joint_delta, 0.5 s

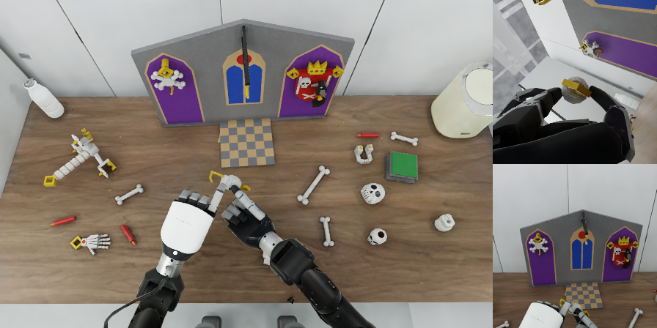R joints -10 -7 37 -18 98 5 -49, 422 32 114, 58 57 58, 59 20 -78, 35, tips -9 128 179, -7 183 173, -12 129 110, -34 125 105, -51 127 109. L joints 5 13 -24 -32 96 1 1, 382 71 146, 67 -35 -66, 41 -57 72, 58, tips 57 115 171, 52 195 164, 41 131 105, 62 128 97, 78 128 96. Camera 149 0 849, 41 0 -91, -1 -100 0

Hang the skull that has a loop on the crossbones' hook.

R498526511521498494509465t500500500i500500500m500500500 L500500500500500500500498t500500500i500500500
